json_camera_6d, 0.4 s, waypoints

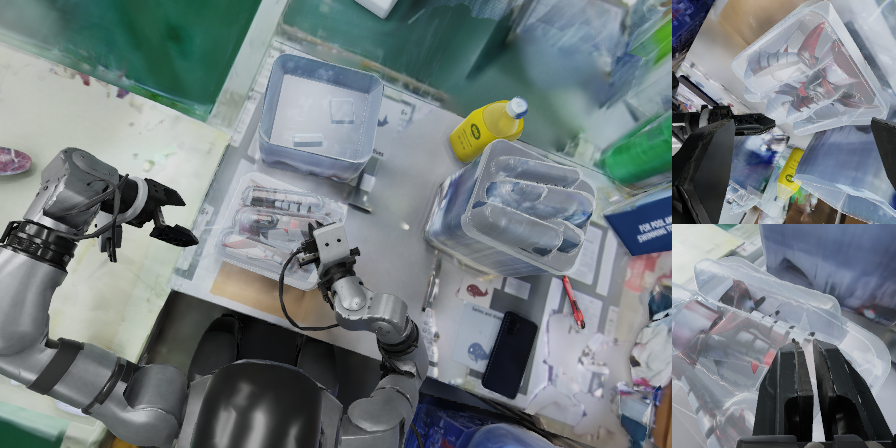R -38 5 762, -38 -71 60, 92 -32 21, 6. L -233 -5 662, 49 31 81, -43 -72 54, 76. Camera 843, 16 -18 -97
{"right": {"position": [-0.038, 0.005, 0.762], "rotation": [-0.047, -0.631, -0.774, 0.923, -0.323, 0.208], "gripper": 0.006}, "left": {"position": [-0.233, -0.005, 0.662], "rotation": [-0.756, 0.616, 0.220, -0.431, -0.723, 0.540], "gripper": 0.076}}

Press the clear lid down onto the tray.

{"right": {"position": [0.011, 0.002, 0.715], "rotation": [0.032, -0.482, -0.876, 0.912, -0.345, 0.224], "gripper": 0.073}, "left": {"position": [-0.233, -0.004, 0.662], "rotation": [-0.756, 0.617, 0.219, -0.432, -0.721, 0.541], "gripper": 0.077}}
